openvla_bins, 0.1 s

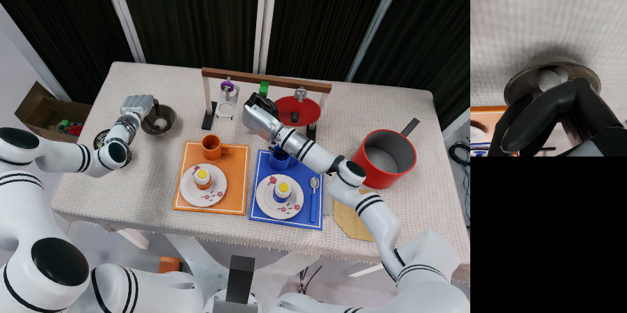R 78 -156 821, 17 -51 84, -98 -21 7, 20, tips -20 102 110, -40 121 135, -37 79 86, -44 88 62, -63 86 55. L -246 -114 953, 44 34 83, -3 -92 39, 41, tips 6 91 118, 25 125 143, 24 83 82, 40 84 70, 57 81 61. Camera 834, 0 -47 -88

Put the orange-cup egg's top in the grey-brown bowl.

128 126 129 128 128 128 0 128 128 128 128 128 128 128 128 128 128 128 128 128 128 128 128 128 128 128 128 128 118 128 128 128 128 128 128 128 128 128 128 128 128 128 128 128
